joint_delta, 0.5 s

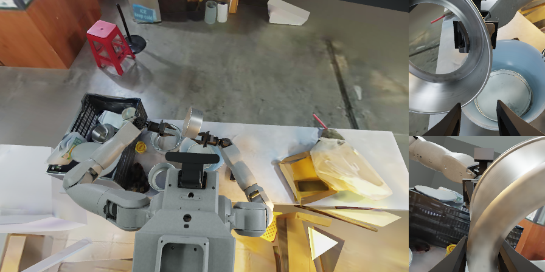R joints -13 -23 32 90 -31 28 59, 506 45 277, 1 95 31, 93 -12 34, 30. L joints 32 61 -46 -100 34 -11 61, 519 164 295, -2 -92 -40, -94 15 -30, 35. Camera -128 -48 1467, 47 2 -88, 5 -100 1

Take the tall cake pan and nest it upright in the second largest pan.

R501500498502502506497470 L480511510474517479476501
